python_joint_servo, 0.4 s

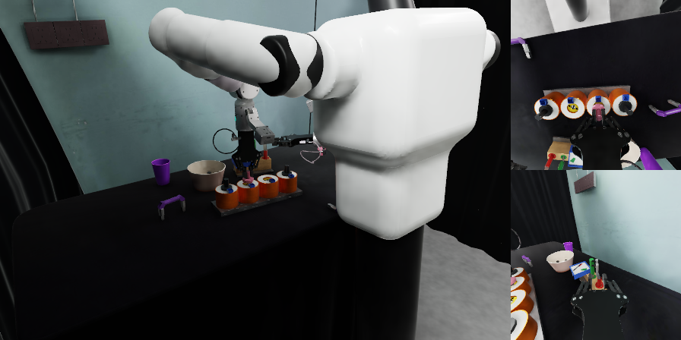R joints 45 42 -70 -57 66 -24 30, 603 -154 121, 68 72 -14, 73 -68 1, 26. L joints -104 11 124 -76 0 -35 -59, 431 63 101, -6 1 -100, 5 100 0, 15. Camera -438 532 525, 80 -46 -39, -50 -87 -1
right.servo_j([0.781, 0.735, -1.220, -0.991, 1.146, -0.425, 0.515])
right.gripper.move(0.026)
left.servo_j([-1.807, 0.191, 2.156, -1.319, -0.008, -0.607, -1.030])
left.gripper.move(0.015)

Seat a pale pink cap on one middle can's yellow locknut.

right.gripper.move(0.027)
left.servo_j([-1.793, 0.187, 2.160, -1.310, 0.001, -0.611, -1.025])
left.gripper.move(0.000)
